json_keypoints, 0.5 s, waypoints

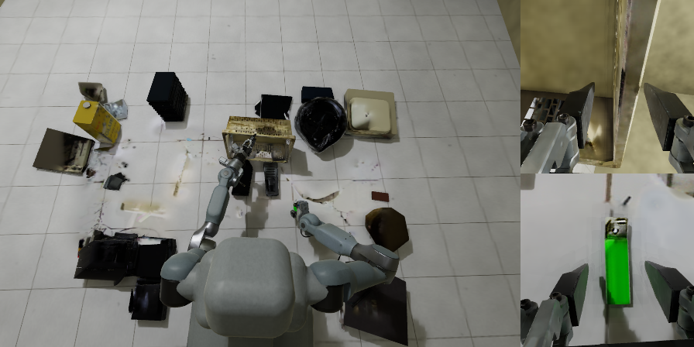R 348 -245 33, 38 6 -92, 16 -99 0, 51. L 703 26 291, 88 -45 -16, 18 -1 98, 41. Camera 77 -9 1464, 33 0 -94, 4 -100 2
{"right": {"points": [303.1, -252.3, 144.2, 342.8, -210.2, 33.3, 353.8, -279.9, 33.2]}, "left": {"points": [597.8, 79.2, 310.4, 708.9, 25.5, 320.9, 698.0, 26.0, 260.8]}}

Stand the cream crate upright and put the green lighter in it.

{"right": {"points": [300.0, -251.0, 126.5, 340.0, -211.7, 15.4, 349.6, -277.0, 15.3]}, "left": {"points": [630.3, 61.2, 304.5, 740.7, 7.2, 311.9, 730.8, 7.7, 257.6]}}
